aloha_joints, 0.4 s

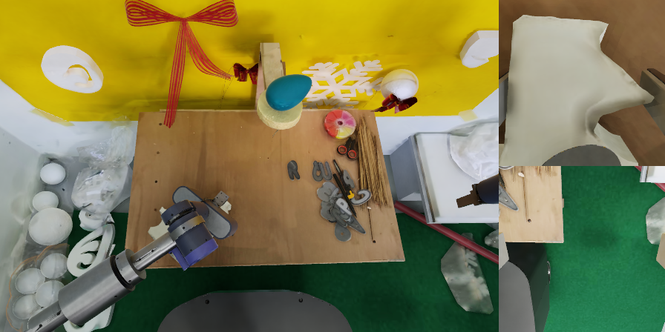R joints 119 -69 -68 -106 13 139 -5, 421 -471 285, 2 0 -100, 3 -100 0, 90. L joints 64 94 -49 -73 -11 78 -18, 456 95 48, 21 -18 -96, -63 -77 1, 71. Camera 271 34 899, 35 -3 -94, -2 -100 2
[1.117, 1.647, -0.850, -1.271, -0.183, 1.367, -0.306, 0.79, 2.071, -1.201, -1.185, -1.847, 0.234, 2.423, -0.094, 1.00]

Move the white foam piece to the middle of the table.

[1.053, 1.647, -0.793, -1.206, -0.367, 1.282, 0.077, 0.75, 2.071, -1.201, -1.185, -1.847, 0.234, 2.423, -0.094, 1.00]
